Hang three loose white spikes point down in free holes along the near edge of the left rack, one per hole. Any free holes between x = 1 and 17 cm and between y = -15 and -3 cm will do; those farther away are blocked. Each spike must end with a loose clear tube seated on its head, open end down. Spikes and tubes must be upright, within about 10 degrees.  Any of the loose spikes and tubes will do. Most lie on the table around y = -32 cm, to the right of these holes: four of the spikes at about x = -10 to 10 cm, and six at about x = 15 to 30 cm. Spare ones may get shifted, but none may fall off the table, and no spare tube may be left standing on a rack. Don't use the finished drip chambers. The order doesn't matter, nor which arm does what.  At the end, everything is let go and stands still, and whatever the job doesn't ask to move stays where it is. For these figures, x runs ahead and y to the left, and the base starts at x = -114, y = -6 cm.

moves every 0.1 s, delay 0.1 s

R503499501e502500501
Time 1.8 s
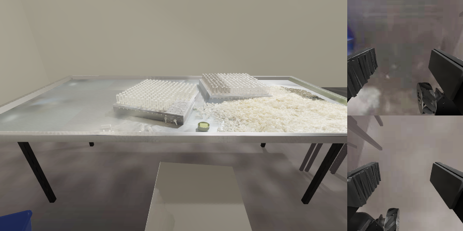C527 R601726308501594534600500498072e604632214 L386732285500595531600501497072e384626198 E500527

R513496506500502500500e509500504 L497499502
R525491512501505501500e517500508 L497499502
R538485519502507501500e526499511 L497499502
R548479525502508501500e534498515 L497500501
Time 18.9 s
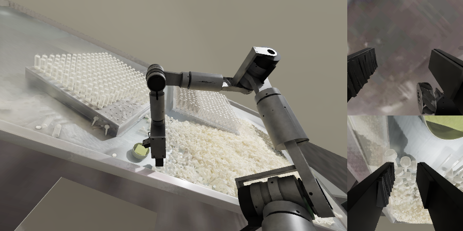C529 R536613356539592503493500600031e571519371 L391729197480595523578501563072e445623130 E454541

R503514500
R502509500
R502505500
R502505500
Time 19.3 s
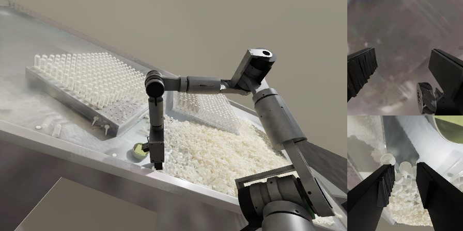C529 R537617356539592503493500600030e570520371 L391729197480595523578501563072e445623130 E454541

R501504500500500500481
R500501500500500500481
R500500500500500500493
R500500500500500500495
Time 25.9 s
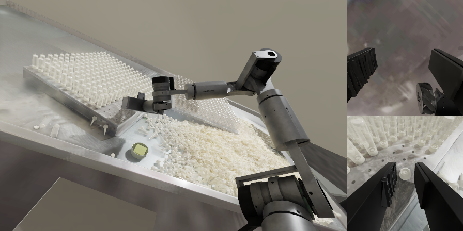C529 R495602414472559576594500535030e575519371 L391729197480595523578501563072e445623130 E454541

hold
hold
hold
R500488500
R500475500
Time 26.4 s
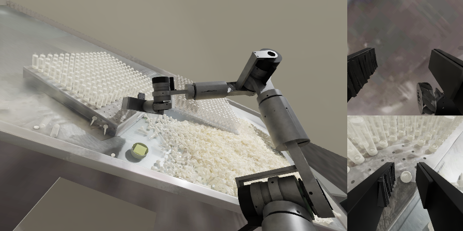C529 R495600414472559576594500535030e576518371 L391729197480595523578501563072e446623130 E454541

R509466487495506504500
R519463474491512507500
R520461470490513509500
R520461470489512509500
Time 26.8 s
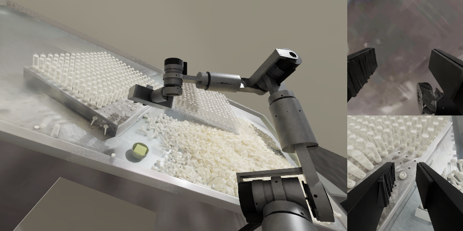C529 R501588407477564573597508523030e582514369 L391729197480595523578501563072e445623130 E454541

R511477483494507505500
R501492496
hold
hold
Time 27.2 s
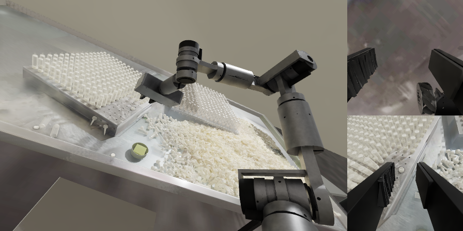C529 R505579401479568571598516514030e587512368 L391729198480595523578501563072e445623130 E454541

hold
R502504499497502502500e504503501
R506515498490508507500e509508504
R511528497482516513500e515515507
R514537494474523517500e521522508
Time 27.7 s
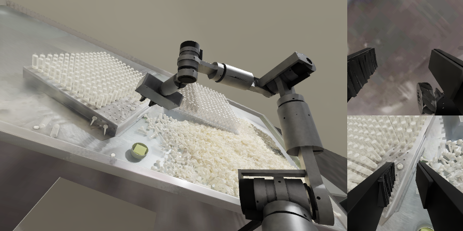C529 R507586400480575563596527499030e591516370 L391729198480595523578501563072e445623130 E454541

R515541491469530521500e526527508
R515541489466536523500e530530507
R513537489464540524500e532531504
R510529491464543523500e533532501
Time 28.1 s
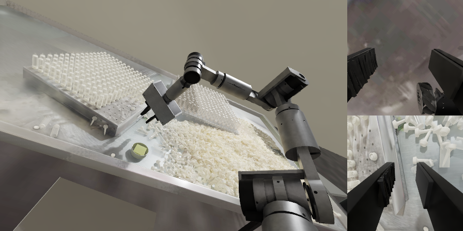C529 R513602395475592531566539436030e602527372 L391729197480595523578501563072e445623130 E454541

R509522495465542521500e532530498
R507515500469539519500e530527496
R506509505474534515500e525523495
R505505506480526511500e518517495
